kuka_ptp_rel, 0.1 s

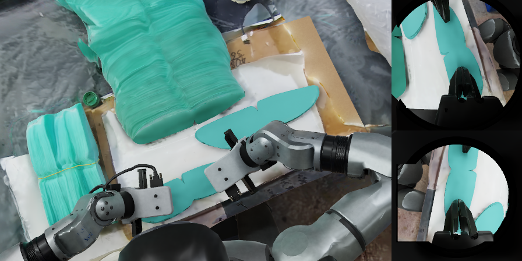R joints -58 -76 71 -33 27 17 43, 153 -77 15, -16 55 -82, 96 28 0, 0. L joints -47 73 -59 -46 -33 40 -35, 136 43 14, -11 -60 -79, -99 17 1, 0. Camera 147 -45 854, 12 -1 -99, -28 -96 -3

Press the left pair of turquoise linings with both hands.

R: PTP_REL {A1 -0.44, A2 0.17, A3 -0.56, A4 -0.52, A5 0.39, A6 -0.65, A7 0.03}
L: PTP_REL {A1 -0.44, A2 -0.46, A3 0.82, A4 -0.78, A5 -0.81, A6 -0.05, A7 0.28}
